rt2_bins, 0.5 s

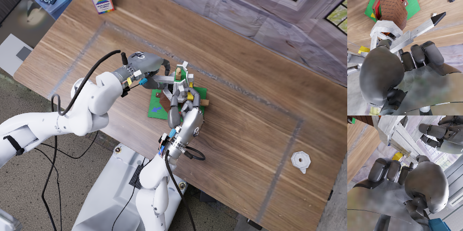R 538 -44 294, 72 69 -13, -70 72 -4, 12, tips -32 -156 234, -32 -174 235, -13 -152 139, 9 -147 136, 26 -157 126. L 561 31 246, 14 -35 -93, 94 34 2, 27, tips -35 140 238, -35 175 237, -12 143 142, 9 141 144, 23 151 131. Camera 318 -134 956, 20 11 -97, 48 -88 0

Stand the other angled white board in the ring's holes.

0 128 128 124 128 128 128 255 128 128 128 128 128 128 128 128 128 128 128 128 128 128 128 128 128 128 128 128 128 176 128 128 128 128 128 128 128 128 128 128 128 128 128 128 128
